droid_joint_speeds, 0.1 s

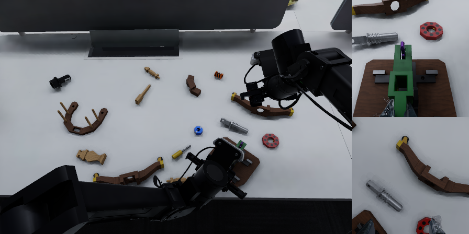R joints 13 97 87 -52 0 0, 415 -219 162, 42 9 -90, 20 -98 -1, 52. L joints -66 109 55 22 -21 -11, 266 -120 67, 65 -57 -51, -66 -75 0, 10. Camera 4 4 707, 54 2 -84, -1 -100 -3

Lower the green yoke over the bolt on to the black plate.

[0.00, 0.00, 0.00, 0.00, 0.00, 0.00, 0.41, 0.01, -0.01, -0.02, 0.02, 0.01, 0.00, 1.00]
